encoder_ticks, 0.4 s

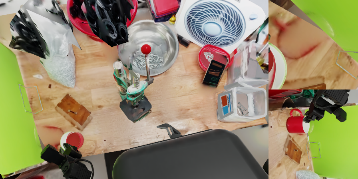R joints 40 -33 24 -103 1 -27 31, 136 -29 161, 34 92 -21, 94 -34 0, 107. L joints 52 21 -3 -122 51 8 51, 185 355 79, 47 43 -77, 67 -74 -1, 13. Camera 164 40 950, 25 -5 -97, -21 -98 0
2503,1678,2324,876,2055,1735,2399,107,2635,2289,2015,662,2625,2139,2631,13

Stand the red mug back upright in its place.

2503,1678,2324,876,2055,1735,2399,107,2632,2287,2014,665,2623,2136,2628,0
